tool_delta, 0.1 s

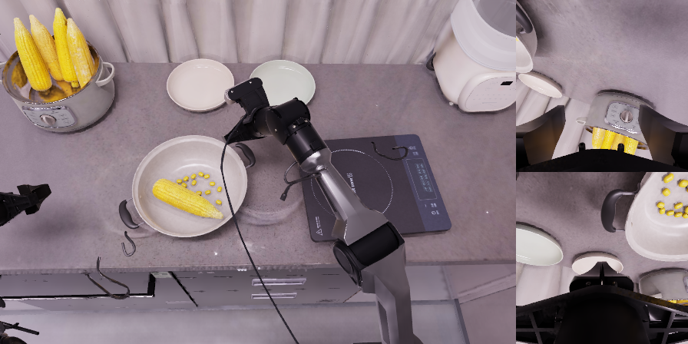R -10 692 504, -34 79 51, -83 0 -55, 0. L -448 672 310, 17 70 70, -95 31 -8, 81. Camera 847, 2 88 48, 100 -2 0

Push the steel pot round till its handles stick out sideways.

R499514533497497495500 L500500500500500500499
